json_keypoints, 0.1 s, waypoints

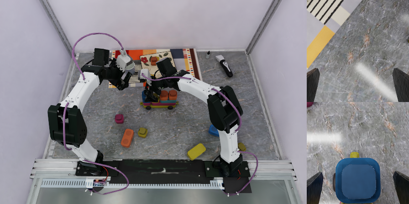R 352 77 115, 0 83 -56, 100 0 1, 74. L 406 194 160, 49 -48 -73, -74 -67 -6, 75. Camera -167 8 951, 49 3 -87, 1 -100 -3
{"right": {"points": [351.5, -23.1, 181.7, 305.1, 76.6, 114.4, 398.8, 76.5, 115.0]}, "left": {"points": [347.0, 251.4, 247.0, 371.6, 162.1, 157.2, 441.3, 225.8, 162.8]}}

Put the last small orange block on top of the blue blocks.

{"right": {"points": [341.9, -56.4, 245.6, 305.4, 48.4, 179.9, 399.1, 44.7, 189.5]}, "left": {"points": [421.2, 188.9, 250.6, 487.5, 122.6, 162.1, 526.0, 207.6, 177.8]}}
